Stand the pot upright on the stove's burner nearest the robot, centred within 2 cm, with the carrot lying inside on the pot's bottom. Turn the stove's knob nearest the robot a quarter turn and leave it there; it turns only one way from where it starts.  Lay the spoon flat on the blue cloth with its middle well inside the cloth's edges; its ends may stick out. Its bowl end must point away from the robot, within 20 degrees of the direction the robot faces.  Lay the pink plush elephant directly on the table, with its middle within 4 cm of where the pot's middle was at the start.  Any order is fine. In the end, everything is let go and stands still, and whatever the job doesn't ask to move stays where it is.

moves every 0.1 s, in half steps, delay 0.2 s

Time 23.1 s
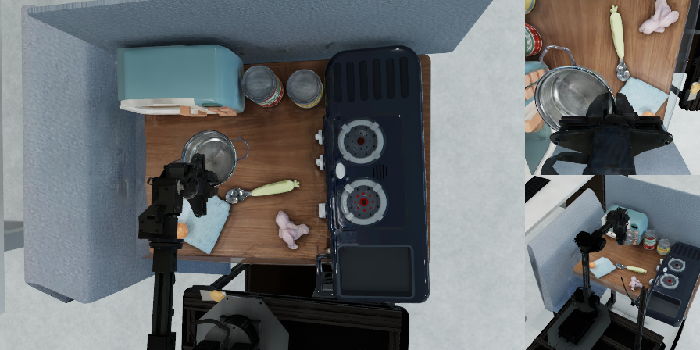C602 R440690239502600499500499400009

R576496478510524499491
R576496478510526499491
R571496480508524498491
R571498480508524498491
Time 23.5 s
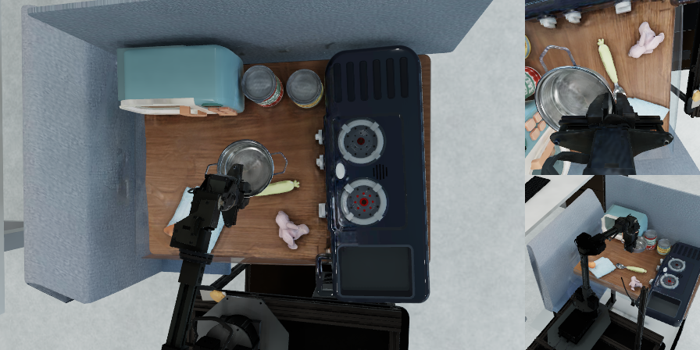C602 R455693235503600500483501401009

R572502478507524499491
R574504477505524498491
R575500480506524497491
R575500480508524498491
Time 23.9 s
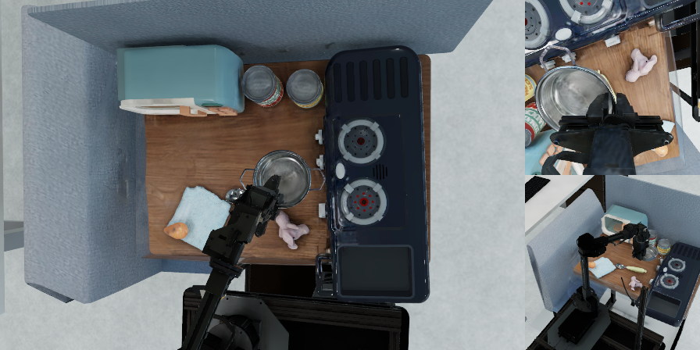C602 R469694231504600502468503405009

R574500482508524498491
R574504482507526499491
R572510481507524499491
R568506485505522498491
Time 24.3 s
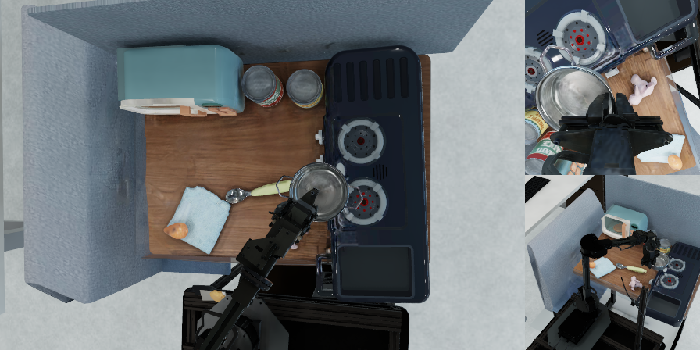C602 R482697226504600502453504412009

R546498491506514497491
R527508497506508497491
R518518501505506498491
R513520501
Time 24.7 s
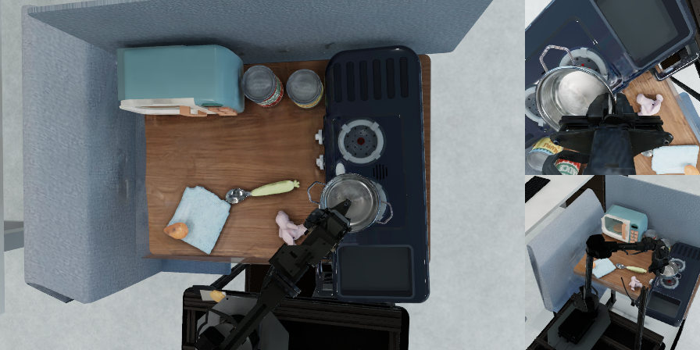C602 R492700224506600504444506417009

R510518499
R508512498503504499491
R506508501
R508506502
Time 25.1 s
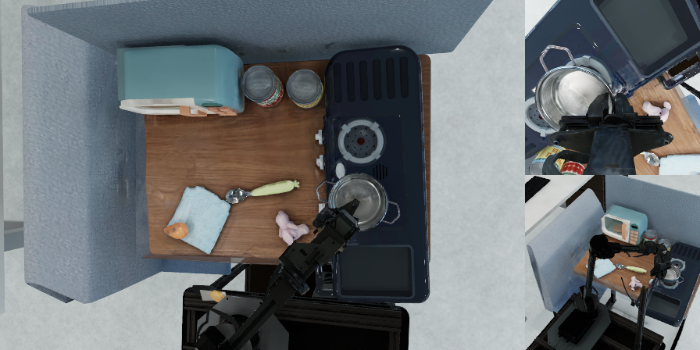C602 R494705224505600504443506418009

R506506501
R506506501504504500491
R506504501504504500491
R506500501
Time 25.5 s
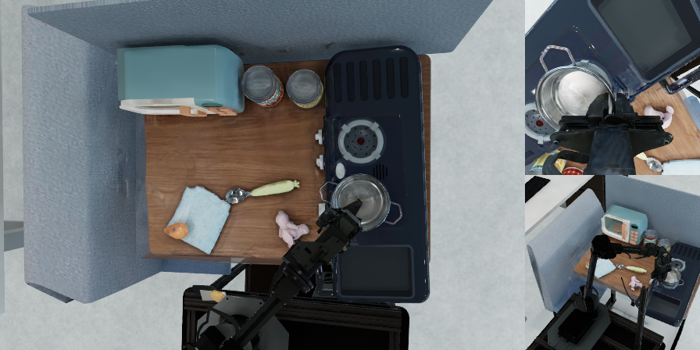C602 R495708224505600504442506419009

R503496502
R502496501
R502496501
R502496501
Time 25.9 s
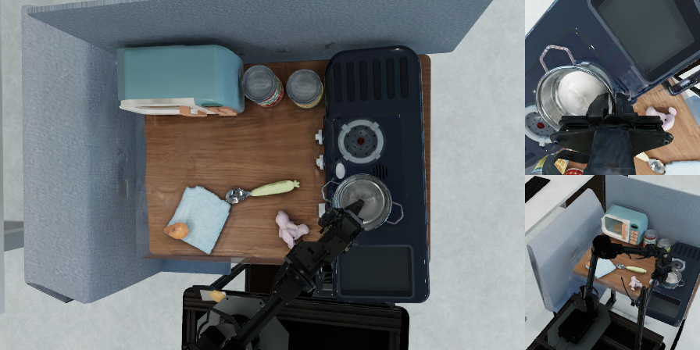C602 R496708224505600505441507419009

R502496501
R502496501
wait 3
R500498500501500498540
R499498502501500498540
R500500500500500500532
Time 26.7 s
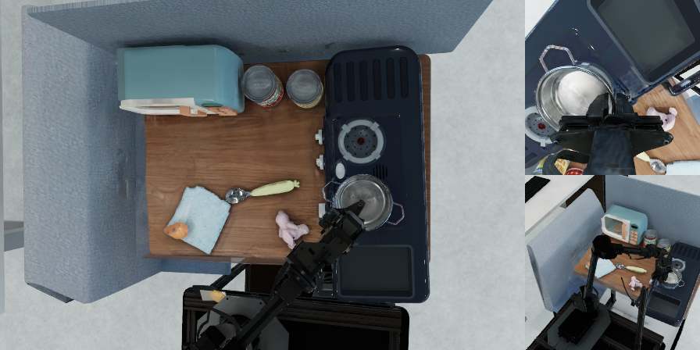C602 R496708224505600505441507420018

R500498500500500500513
R499470497499500497500
R500440496500502496500
R480422503
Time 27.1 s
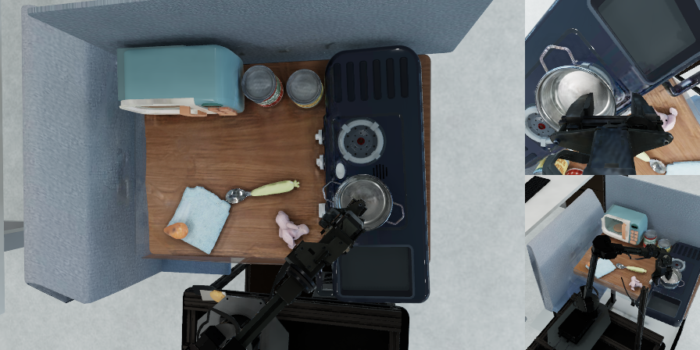C602 R495708223505600505441507420050

R461414513505498496500
R445456508502496497500
R431500510499494497500
R429522504496492500500
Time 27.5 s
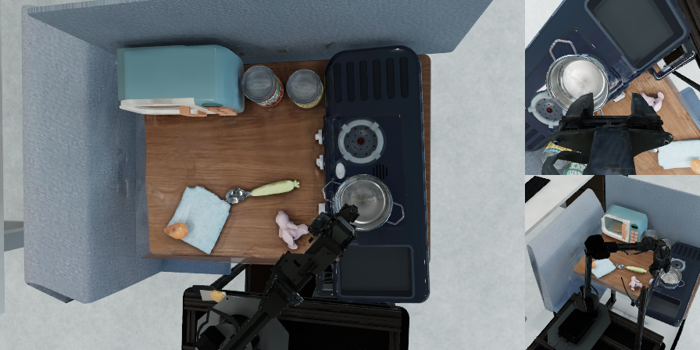C602 R490694223506600507439509422050

R439532494496492500500
R444538485496492500500
R451538482495494502500
R469522490496494500500
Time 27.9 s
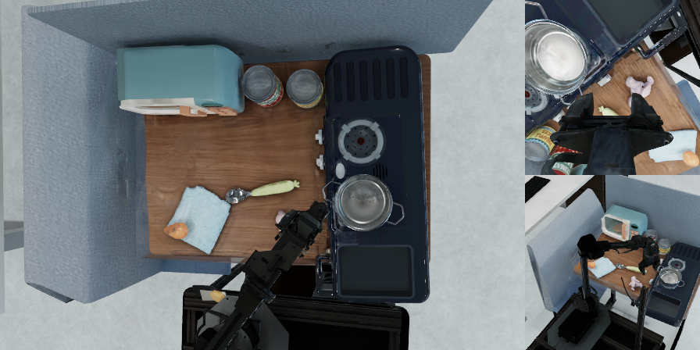C602 R478702222503600503440504420050

R474516493
R474520493498496499500
R474520490497494501500
R479514493
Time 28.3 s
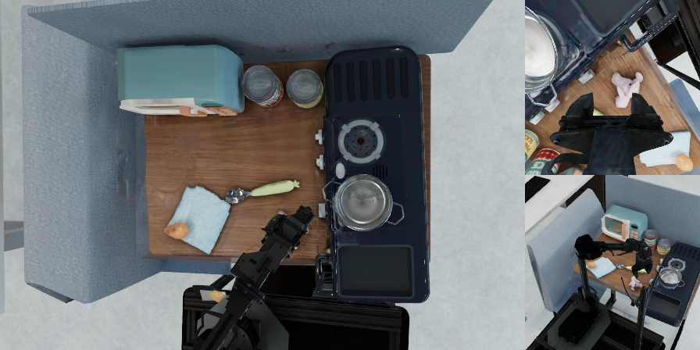C602 R472707219501600501441502419050

R481510497
R485508498498498499500
R485508498
R488508498
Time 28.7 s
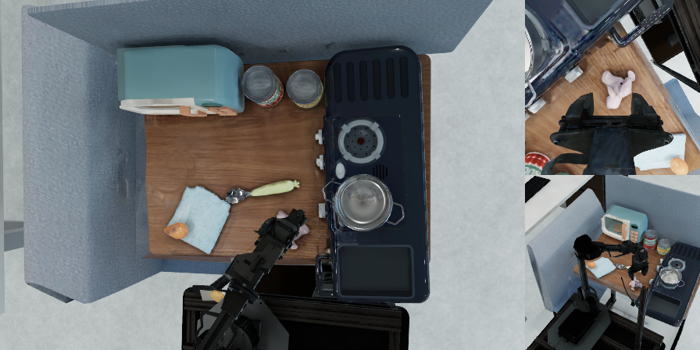C602 R469710218501600500442500419050

R486510497500496500500
R488508498
R491502500
R495498502
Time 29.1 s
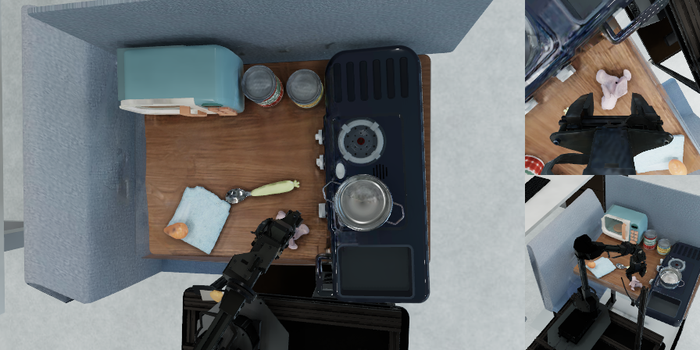C602 R467712217500600499442500418050

R496498503
hold
hold
hold
hold
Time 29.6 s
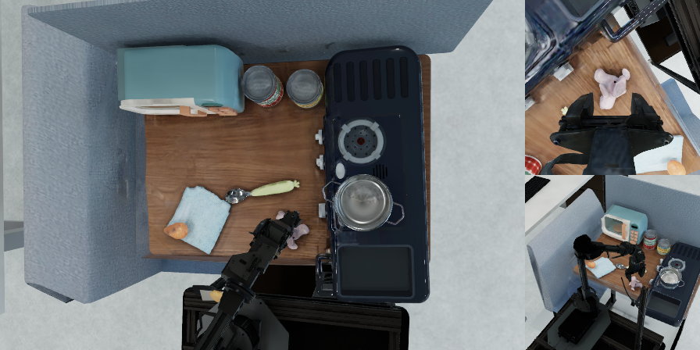C602 R466712217501600499443500418050

hold
hold
R500512500
R500524500499500502500
R499528497
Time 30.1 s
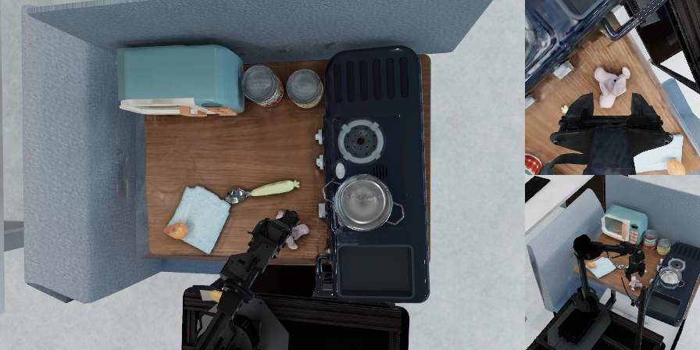C602 R466712217501600501443501418050

R500526496
R500522496
R500520496496500500500
R499520497
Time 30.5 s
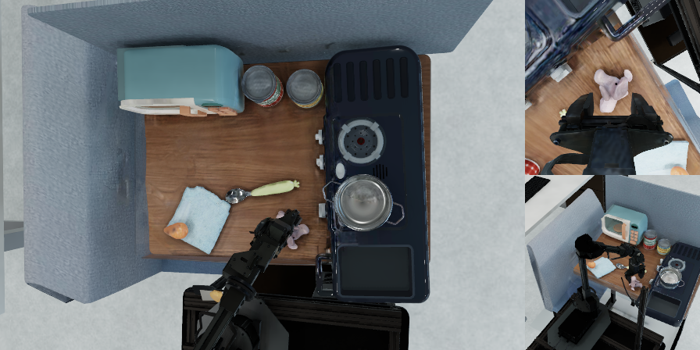C602 R466716217501600501443502418050

R499520497
R499520497
R499514497
R500508496
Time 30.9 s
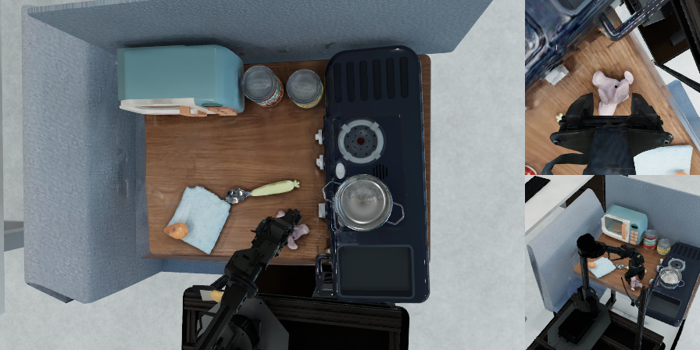C602 R466719217501600501442501418050

R501506498
R501504498
R501504498
R501504498
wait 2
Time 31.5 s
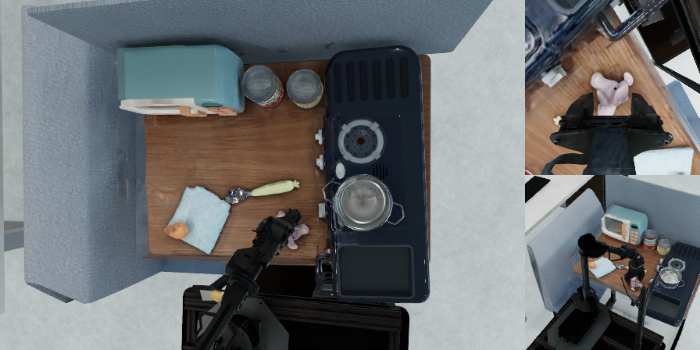C602 R466720217501600500442500418050

hold
R500502500499500502460
R500500500499500502460
R500498500500502500470
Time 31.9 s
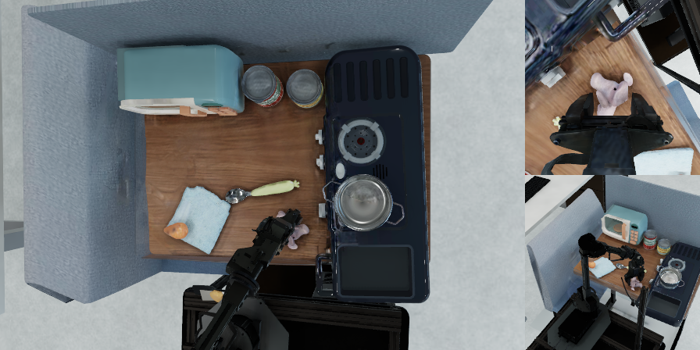C602 R466720217501600499442500418036

R502500501500502500472
R502498501500500500472
R500500500500500500472
hold
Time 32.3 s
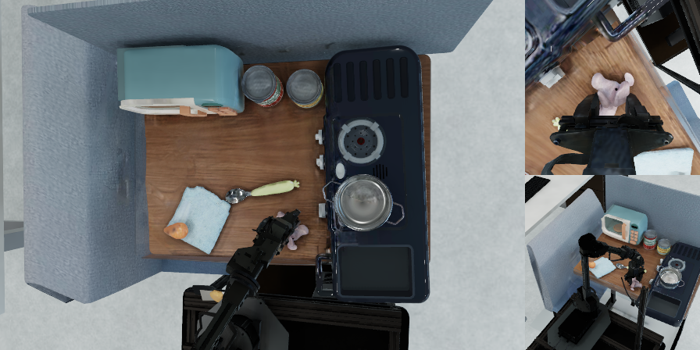C602 R466720217501600499442500418034

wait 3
R499472502
R497444505
R475436525
R453438543506500497490
R437464547504494497490
R434486545504492497490
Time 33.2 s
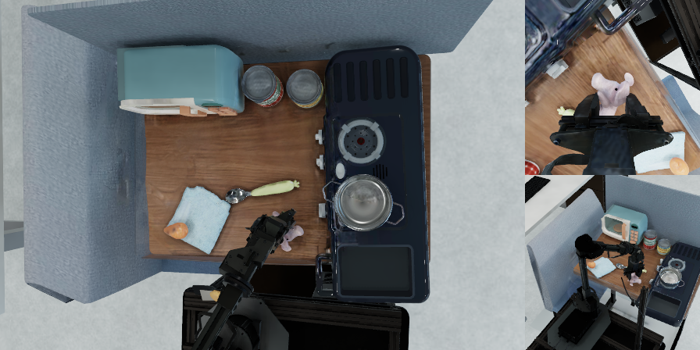C602 R462711219499600497440497420034

R436498542501494498490
R436502542498494499490
R434502541498494499490
R436500540
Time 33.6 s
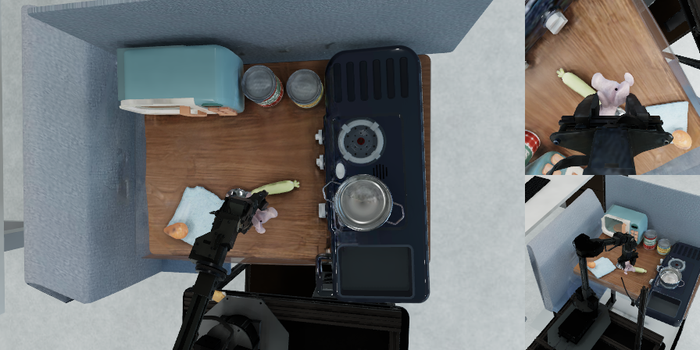C602 R450709228500600499440499420034

R435500539500494500490
R434500541
R435502539
R434502541
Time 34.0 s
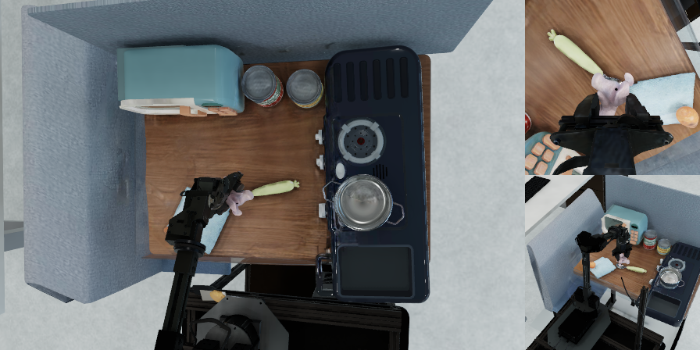C602 R438709236500600499441499420034

R432502540
R436502537
R436502537
R435502539
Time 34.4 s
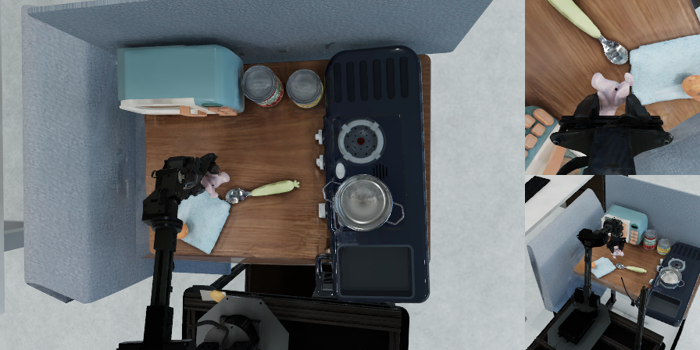C602 R426709244500600499441499419034

R433504538
R433506538
R436508537
R441510531
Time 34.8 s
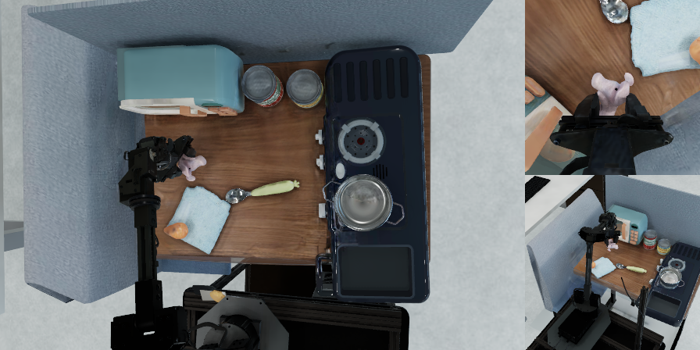C602 R414709253500600499441499419034

R460508519
R475518511
R483526509
R486528508503500499490
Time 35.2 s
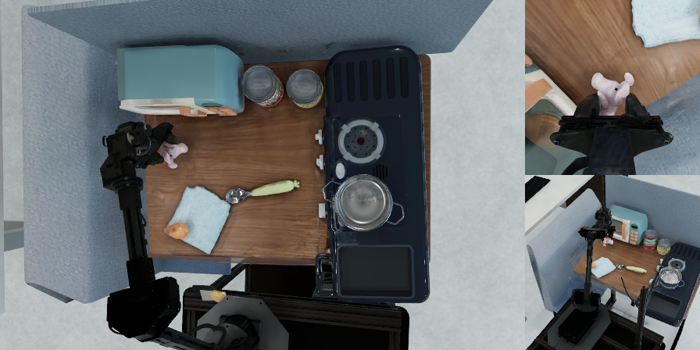C602 R406711257501600498442499418034

R486522508
R487516507
R490514506
R490512506
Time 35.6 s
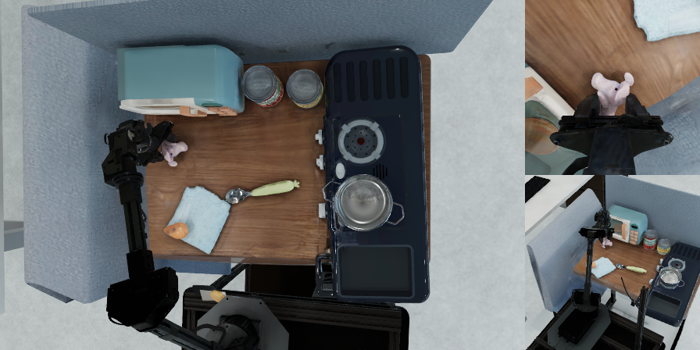C602 R404716258501600497442498419034

R490510506
R492510507
R492508507
R493504505
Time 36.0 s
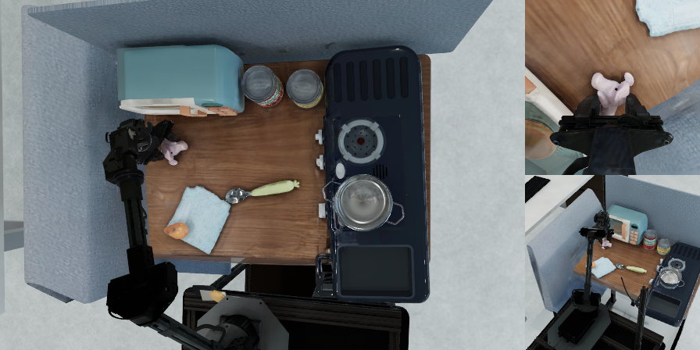C602 R403719259501600497442498419034

R495500504
R496500503
R496500503
R496498503
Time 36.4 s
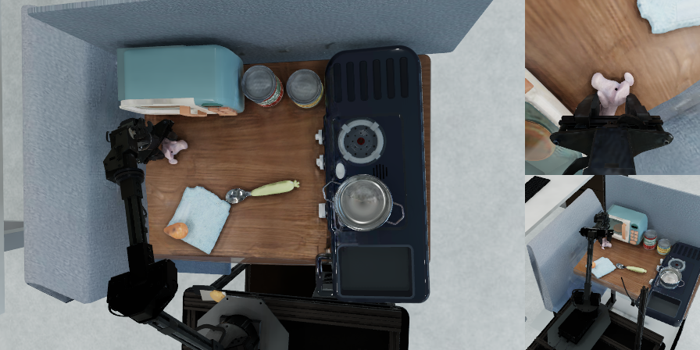C602 R402720259501600498442499419034

R496498503
R496498503
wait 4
R500500500500500500517
R500500500500500500517
R500500500500500500513
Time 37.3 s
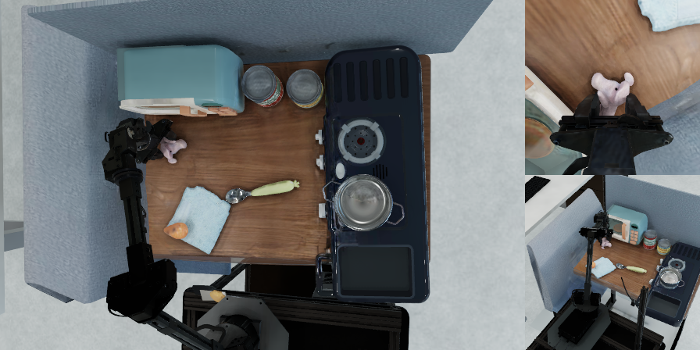C602 R402720259501600498442499418037

hold
R502474497502498501500
R502448492
R507442467500488500500
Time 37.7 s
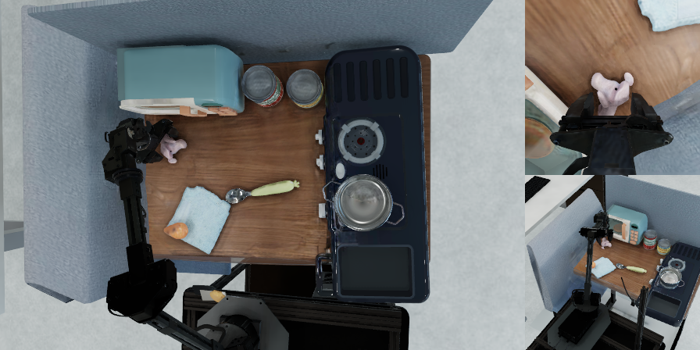C602 R402719259501600498442499418049

R509440443502480501500
R511458426500476500500
R511478422500476500500
R512488433500480500500
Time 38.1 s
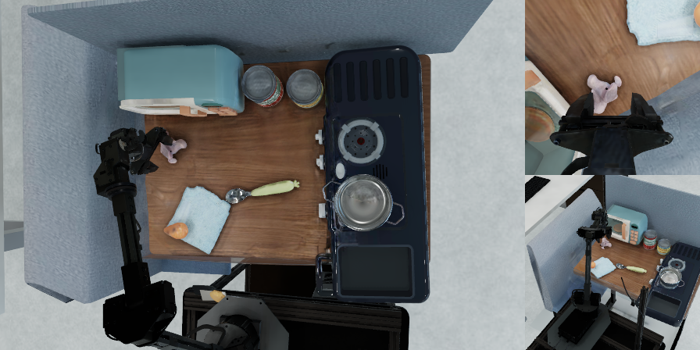C602 R403710251501600499452499412049

R512486433500480500500
R512486429502478501500
R511488435502480501500
R510488432500478500500
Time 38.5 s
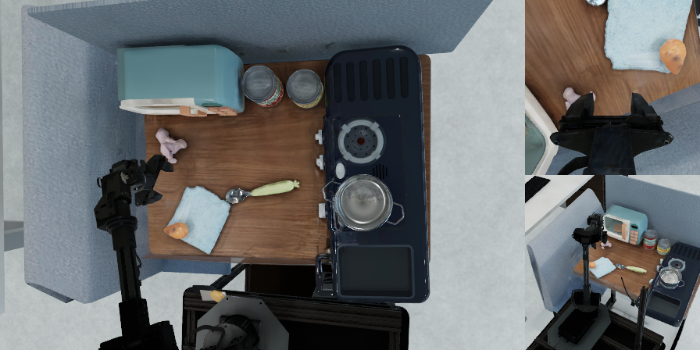C602 R406708237501600499465499406049

R512490433500478500500
R511490440502482501500
R506492460502488501500
R506500469500488500500
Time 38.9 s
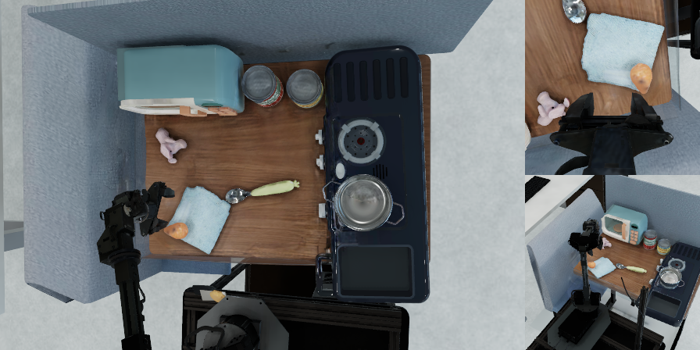C602 R408707225501600499477499403049

R506508469500488500500
R505508471500492500500
R505504475501492498500
R504504480500492500500
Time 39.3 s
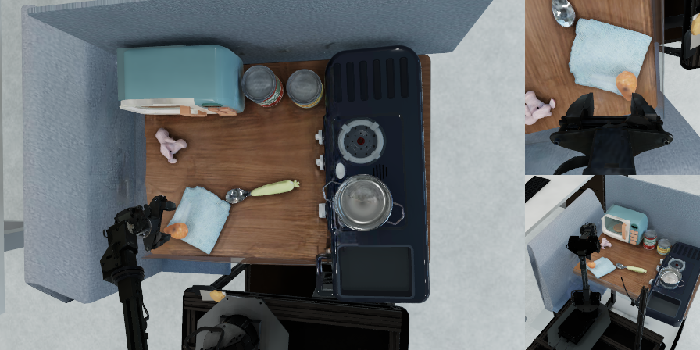C602 R408708220501600499483499401049

R504504480500492500500
R504504480
R503504481500494500500
R504504484500494500500
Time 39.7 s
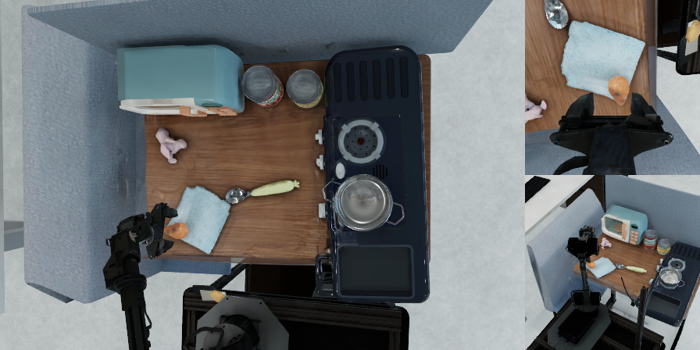C602 R409709217501600500487500401049

R504502489
R502498492
R501498494
R503500495
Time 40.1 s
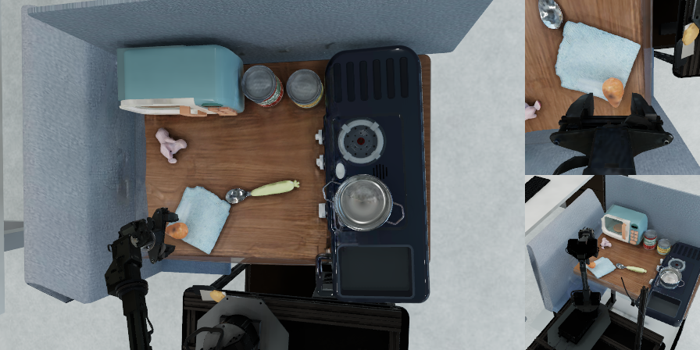C602 R409710215501600500488500401049

R503500495
R503500495
hold
hold
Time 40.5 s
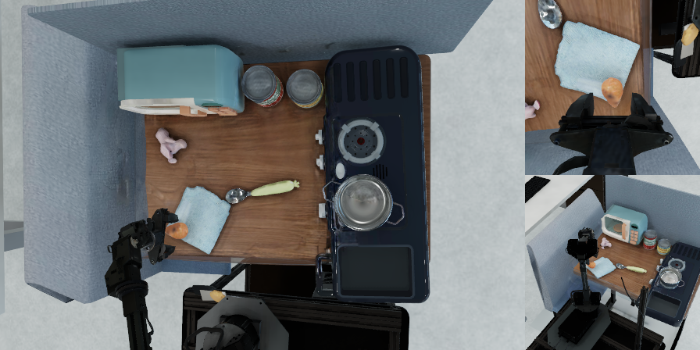C602 R409710215501600500489500401049

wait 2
R500518500
R501532498
R502534497
R502532497495500497500
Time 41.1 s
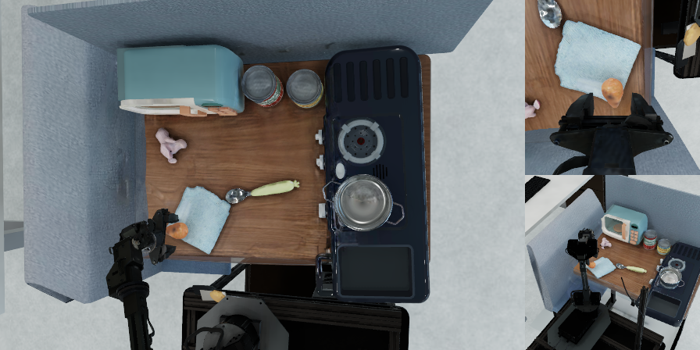C602 R409712215500600502489502401049

R501526498
R501522498
R502522497
R502522497
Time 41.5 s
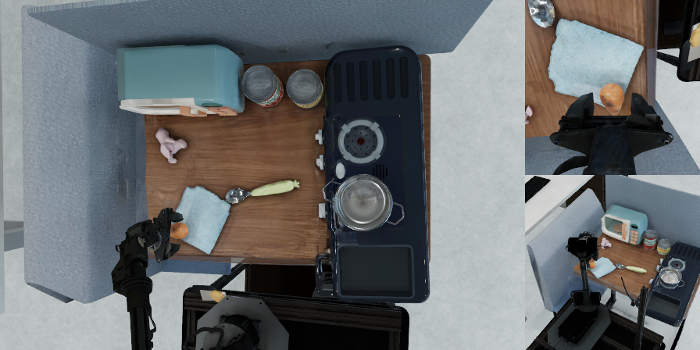C602 R409716215501600501489501401049

R501520498
R501518498
R501514498
R501508498
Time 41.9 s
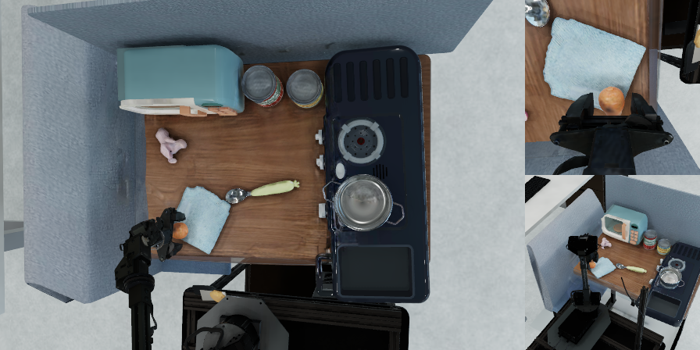C602 R409719215501600501489501401049

R501504498
R501506498
R501504498
R501504498
R500504500
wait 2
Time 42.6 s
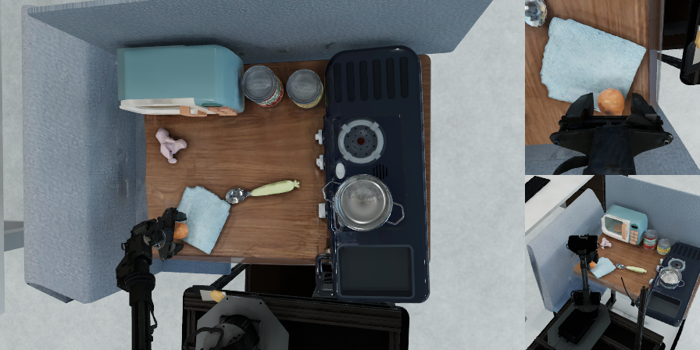C602 R410720214501600500489500401049

hold
hold
R500500500500500500466
R500500500498500499466
R500500500500500500479
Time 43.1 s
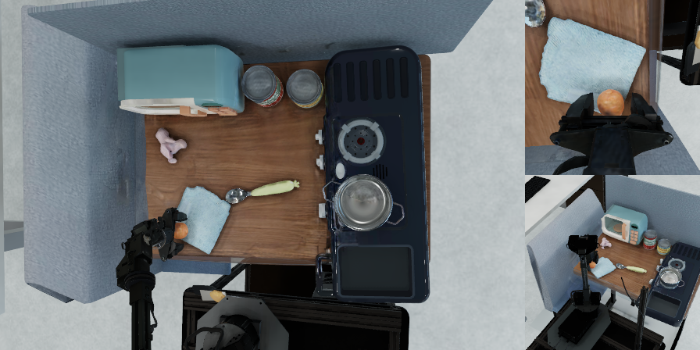C602 R410720214502600500489500401037

R500500500500500500484
R500500500500500500484
R500500500500500500484
hold
